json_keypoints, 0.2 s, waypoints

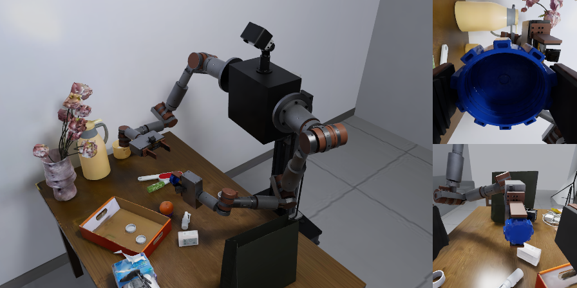R 539 -111 310, -26 97 0, 97 26 0, 70. L 534 15 238, 25 -97 0, 0 0 100, 54. Base. Head 0 50. Camera 1065 1203 1307, -44 -70 -56, -85 53 0
{"right": {"points": [569.9, -226.5, 309.6, 495.3, -122.2, 310.0, 582.3, -98.9, 310.0]}, "left": {"points": [504.0, 131.4, 238.3, 534.1, 15.2, 275.5, 534.2, 15.2, 201.1]}, "base": [0.0, 0.0, 0.000], "head": [0.000, 0.871]}

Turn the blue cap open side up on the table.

{"right": {"points": [560.3, -213.8, 304.4, 482.1, -112.8, 293.3, 568.4, -86.0, 296.8]}, "left": {"points": [504.0, 131.3, 238.2, 534.0, 15.2, 273.1, 534.1, 15.1, 203.5]}, "head": [0.000, 0.870]}
